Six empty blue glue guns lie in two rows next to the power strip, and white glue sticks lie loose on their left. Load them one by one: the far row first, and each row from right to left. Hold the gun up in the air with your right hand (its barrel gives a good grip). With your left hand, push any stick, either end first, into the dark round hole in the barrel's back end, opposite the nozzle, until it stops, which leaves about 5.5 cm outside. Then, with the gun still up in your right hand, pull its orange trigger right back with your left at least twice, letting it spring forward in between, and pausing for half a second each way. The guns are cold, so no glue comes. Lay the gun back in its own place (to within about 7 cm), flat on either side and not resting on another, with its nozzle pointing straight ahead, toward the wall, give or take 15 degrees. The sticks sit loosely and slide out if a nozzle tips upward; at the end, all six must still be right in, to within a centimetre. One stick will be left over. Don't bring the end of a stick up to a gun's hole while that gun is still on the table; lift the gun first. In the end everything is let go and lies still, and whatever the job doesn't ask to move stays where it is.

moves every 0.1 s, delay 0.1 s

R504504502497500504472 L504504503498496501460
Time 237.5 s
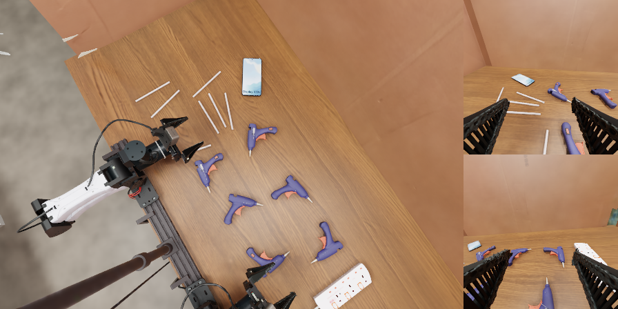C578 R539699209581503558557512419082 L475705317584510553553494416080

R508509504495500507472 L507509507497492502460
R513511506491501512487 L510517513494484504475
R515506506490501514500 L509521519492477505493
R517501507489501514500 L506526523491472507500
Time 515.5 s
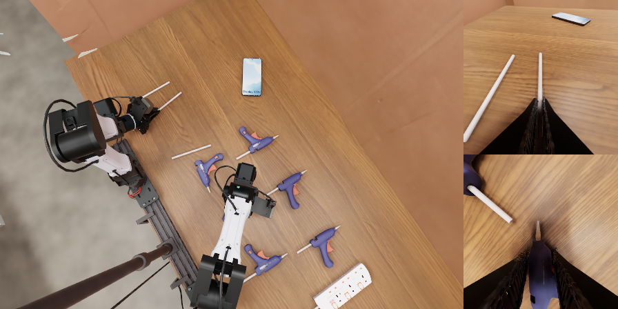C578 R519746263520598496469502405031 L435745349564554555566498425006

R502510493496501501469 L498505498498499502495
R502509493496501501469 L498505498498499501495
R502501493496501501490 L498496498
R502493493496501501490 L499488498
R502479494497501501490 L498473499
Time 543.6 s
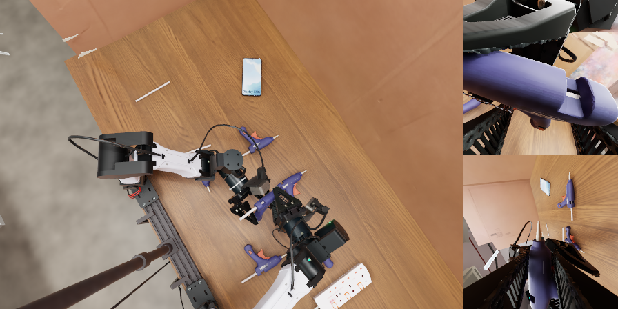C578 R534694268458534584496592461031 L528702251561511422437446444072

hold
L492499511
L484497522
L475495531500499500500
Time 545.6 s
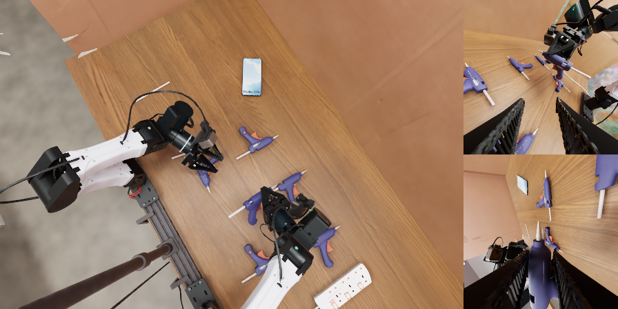C578 R527707268464560571516579441031 L493706291581531451470450419045

R495514497491500488490 L471515518506495500500
R492516498489499487490 L468514523508493500500
R496512498492499489490 L479507517509497497500
R497513497491500489490 L481503520512498495500
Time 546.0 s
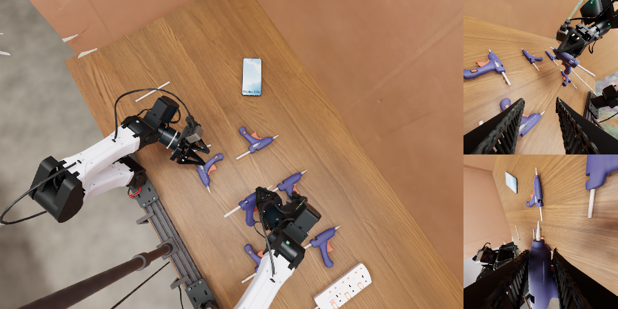C578 R524712268469570564525571434031 L483712297583538460482450415045

R497515496490500488490 L478503524511496496500
R493518496489499487490 L474505530512494497500
R496514496491500490490 L483503523512497496500
R498513496491500489490 L482503525514497496500
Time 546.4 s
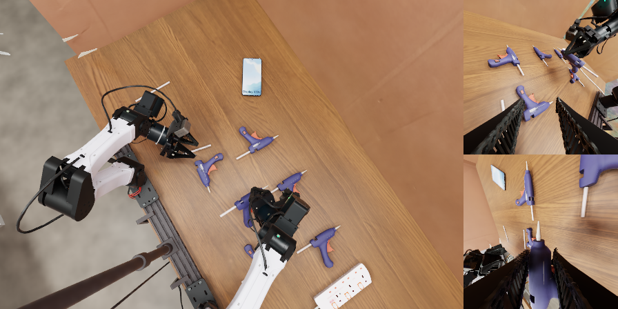C578 R521716268475579556533561429031 L474713305586541470491454412045

R498514496490501488490 L477506527512495499500
R495517497489500487490 L472510531512492500500
R497515496491501490490 L480508524511496500500
R500517495490502490490 L479509523511496501500
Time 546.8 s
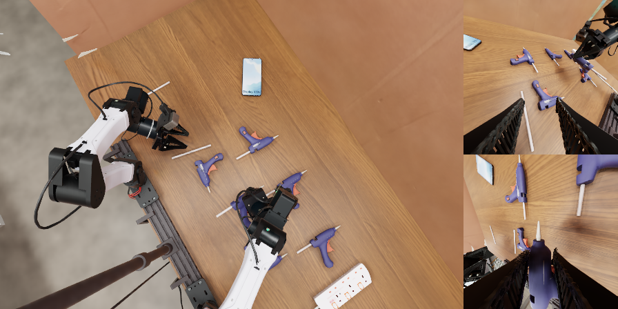C578 R518720268483586548543550425031 L466716314588544482500462407045

R500519495488502489490 L475510526510494502500
R497523495487502488490 L470512530509492503500
R499520496489502491490 L478509522507495502500
R502524495488503491490 L478509521507495502500
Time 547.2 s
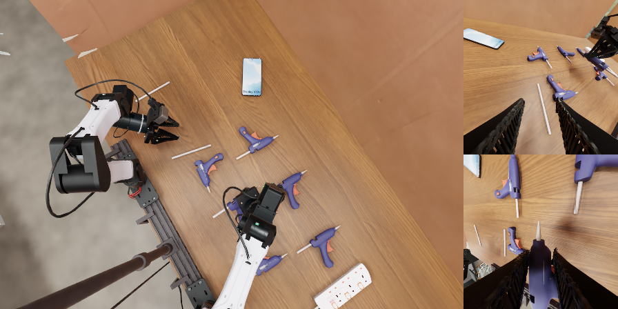C578 R516723268490590541549541423031 L458718322588548493509469405045

R502527495487503490490 L474510523506493503500
R500529496486503488490 L469512528506491503500
R501523496488503490490 L477510521504494502500
R504523495488503489490 L477510521504493502500
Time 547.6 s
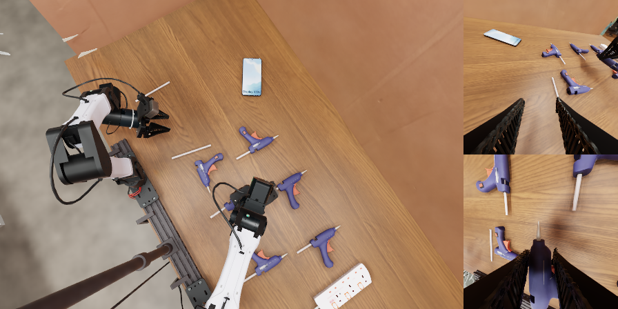C578 R513729267497595531553528420031 L449721329586550504519475405045

R506523496488503488490 L474511525505492503500
R505525498487502487490 L469512530506490503500
R506520499490503489490 L477510522503492502500
R509518502493503490490 L477511521503492501500
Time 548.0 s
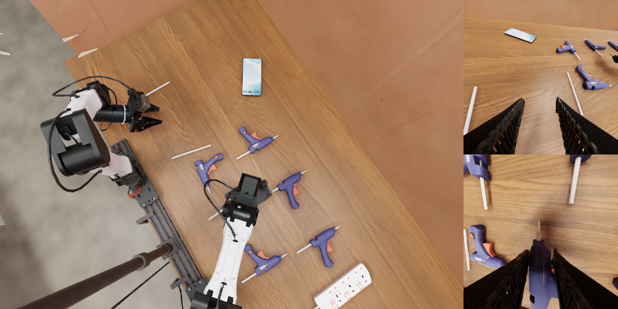C578 R512737265506598518556512418031 L440724338583553517530484406045

R511517504496503492490 L475511524503491501500
R510522505497503492490 L469513528504489502500
R508519504497503494490 L477510520502491501500
R506516500497503495490 L477510520501491500500
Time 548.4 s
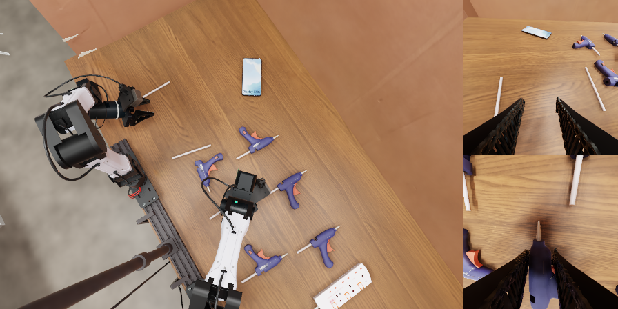C578 R513741266510598517556508418031 L431727346578555529539493408045

R505515498497503496490 L475511524501490500500
R505515498498502497490 L469513529501488500500
R504515496497502497490 L479510519499490499500
R504515495497502498490 L480510517498491498500
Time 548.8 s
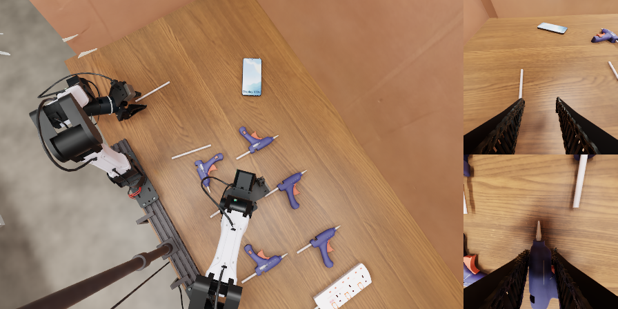C578 R513742267511598518556508417031 L423729354573556539547500412045

R504515496497502498490 L477511519499491498500
R504516496497502498490 L481510515498493497500
R504516495496502498490 L491507507497495497500
R503514494496502498490 L498504502497497497500
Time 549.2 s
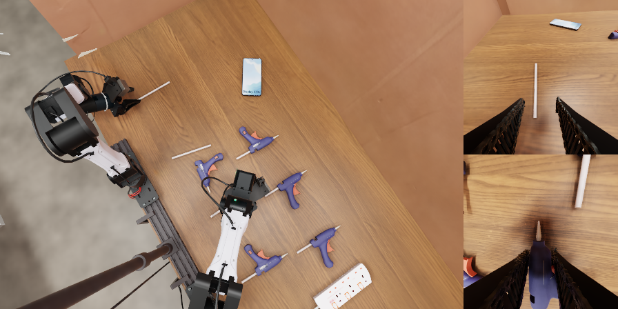C578 R513744267511598517556508417031 L418731358571556543552501414045

R504512495497502498490 L499504501497498497500
R504511495497502497532 L499504500497498497500
R504510495497502497532 L499504500498498497500
R504510495497502497525 L499503500498499497500
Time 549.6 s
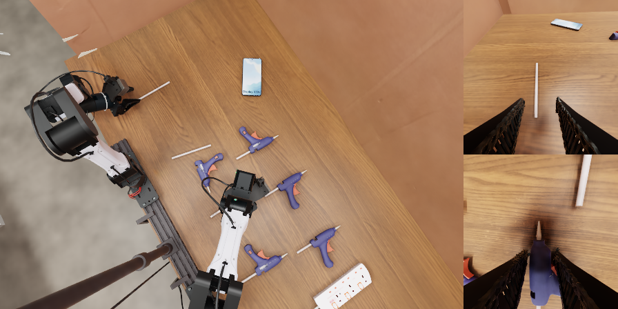C578 R514745267512598517556507417061 L418732358571556543552499415045

R503509496497502498500
R502507497
R501504498
R505499501 L501498501
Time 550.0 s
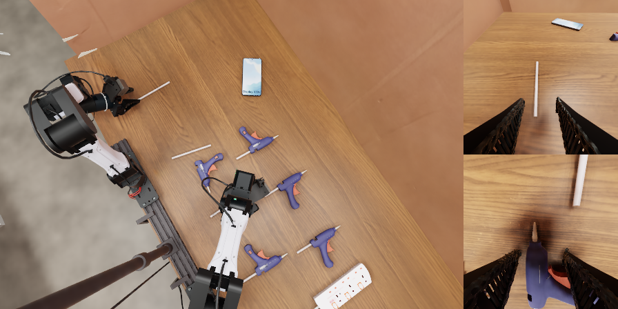C578 R514746267514598515555505417062 L417733359571556543553498415045

R509494504
R510484504
R508477506
R509472509503500499500
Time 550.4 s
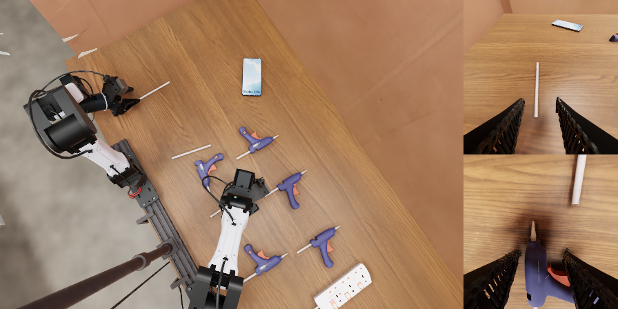C578 R514745265513599510555502416062 L417732359571555543553498415045

R510469513505500499500
R509470512505500499500
R509470512506499499500
R508470511506499499500
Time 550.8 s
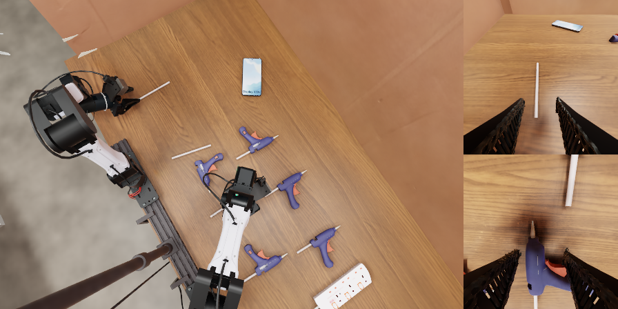C578 R515742266512599509554501416062 L417732359571555543553498415045

R508470511507499499500
R508468512507499498500
R508467512507499498500
R508468513508499498500
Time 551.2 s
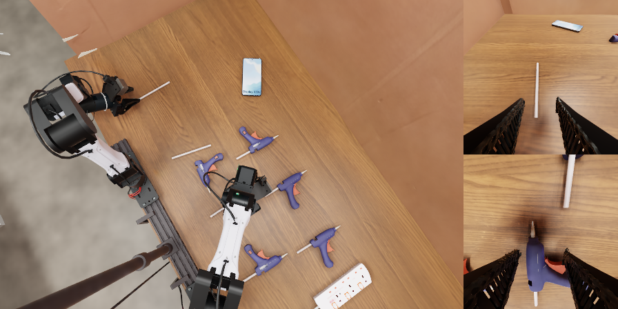C578 R515741266512599508554500416062 L417732359572555543553498415045

R508470512508499498500
R508472511508499498500
R508472511508499498500
R507472510508499498500
R507472510507499499500
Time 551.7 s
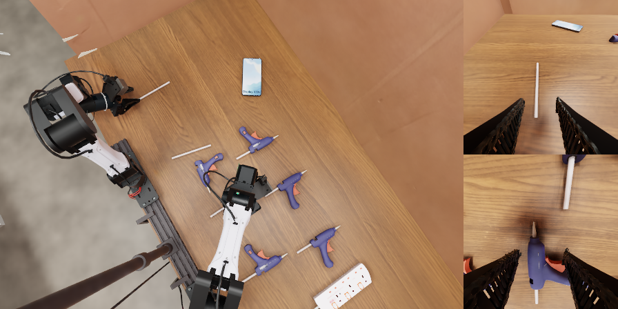C578 R516738266513599510554501416062 L417732359572555543553498415045

R506476510507499499500
R503487507504499500500
R499498501
R498502500
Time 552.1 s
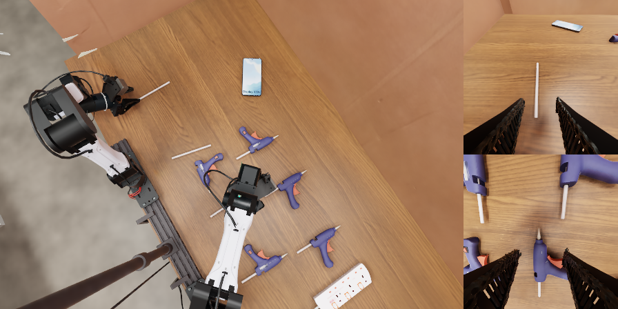C578 R517733269514598515555505417062 L417732359572555543553498415045

R498502500
R498502500
R499502500
hold
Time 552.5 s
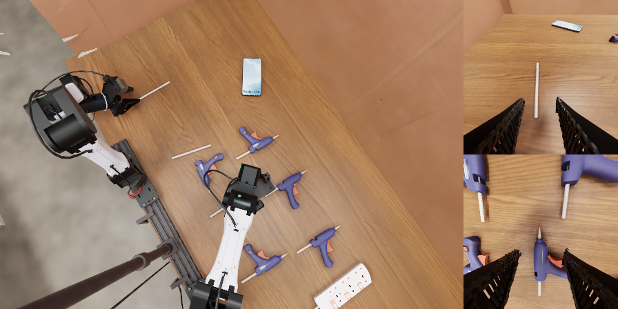C578 R517733269513598515555505417062 L417732359572555543553498415045

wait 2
R500502499
R500502499
R496502501499496500500
R491502502498491500500
R486501504497484500500
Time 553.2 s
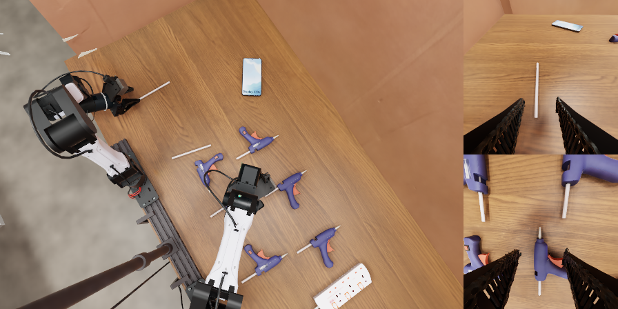C578 R517733268513598515557505418062 L417732359572555543553498415045

R482501505496479500500
R478502507496474500500
R475504507495471500500
R475506506494470500500
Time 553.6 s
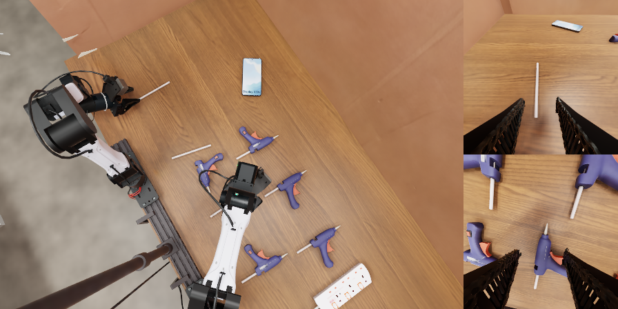C578 R513731270510598515572503431062 L417732359572555543553498415045

R475506506494470500500
R475506507494470500500
R475505506494470500500
R475506506494470500500
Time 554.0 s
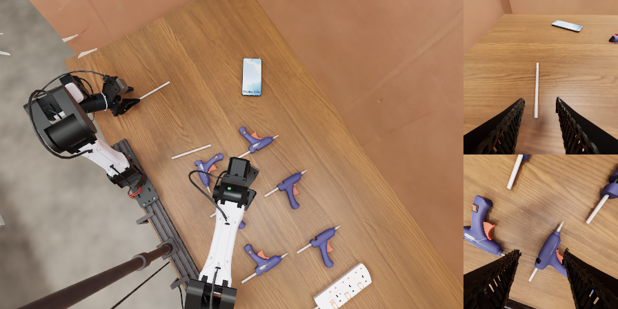C578 R506730272507599511590499457062 L417732359572555543553498415045

R475506506495470501500
R475506506495470501500
R475506506494470501500
R475505506494469501500
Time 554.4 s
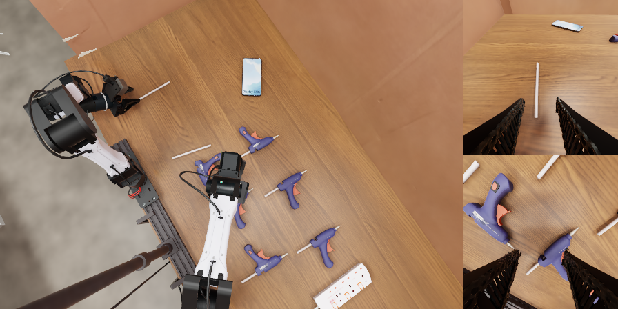C578 R500730274504600508599498484062 L417732359572555543553498415045

R475506506495469501500
R475506505495470501500
R475506505495471501500
R480507504496478501500
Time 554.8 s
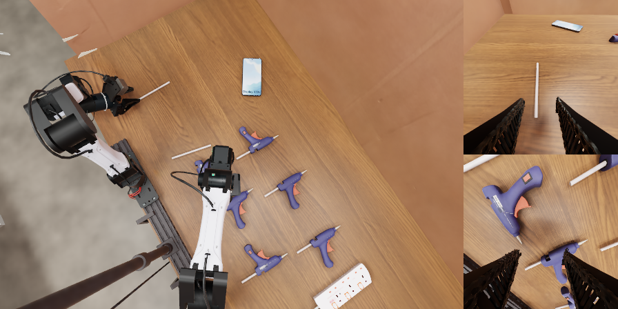C578 R495729276502600505600498509062 L417732359572555543553498415045

R483507503496480501500
R484507501496482501500
R483507502496483501500
R484508501496485501500
